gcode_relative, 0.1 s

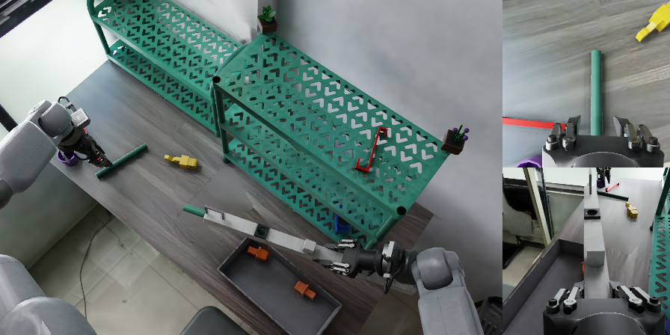R 504 15 157, -25 75 -61, 95 32 -1, 34. L 379 694 68, 25 -7 -97, -26 -96 0, 52. Camera 155 -40 1320, 34 27 -90, 62 -79 0

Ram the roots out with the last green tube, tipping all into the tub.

T1 G91 G1 X0.0 Y0.0 Z0.0 A0.0 B0.0 C0.0 S0.0
T2 G91 G1 X2.0 Y-1.9 Z-8.7 A-0.2 B0.0 C-0.1 S52.1
